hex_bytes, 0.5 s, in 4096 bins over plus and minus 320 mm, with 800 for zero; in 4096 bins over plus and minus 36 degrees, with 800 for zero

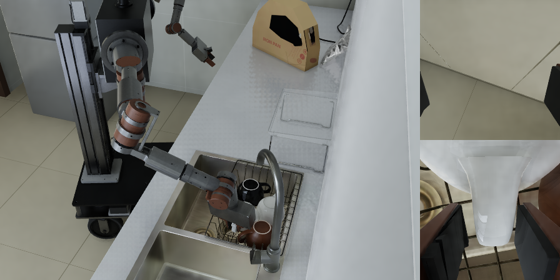R 82 1164 990, 12 97 21, 88 -1 -48, 29. L 12 1254 2289, 69 72 2, 3 0 -100, 72. Base. Head -49 40. Camera 1136, 0 63 78, 100 0 0

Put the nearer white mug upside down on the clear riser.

7EF7F07D28287C57EFFFF800800800800800800000801800803800800
